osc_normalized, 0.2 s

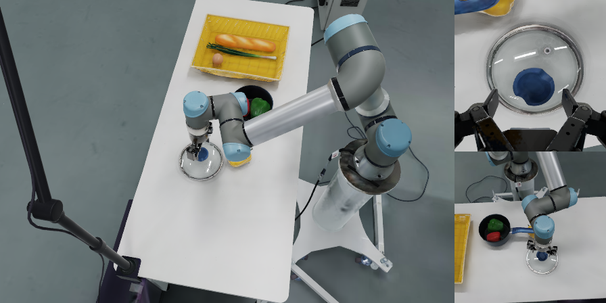R 519 411 83, 1 0 -100, -22 98 0, 82. Camera 36 826 1266, 30 -35 -89, -76 -64 0

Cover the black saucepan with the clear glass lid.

[0.002, -0.002, 0.002, 0.000, 0.000, 0.000, -0.87]
